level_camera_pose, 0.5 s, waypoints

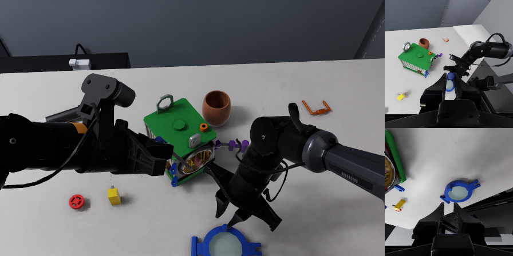R 68 627 242, -30 93 -22, 73 7 -68, 22. L -49 430 271, 69 61 39, 70 -42 -58, 14. Camera 719, 0 81 59, 100 0 0
R517657311470593478573507432022 L488607318569561539570458442014

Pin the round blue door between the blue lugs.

R518661311476594476570500428022 L488607318568562539570458442000
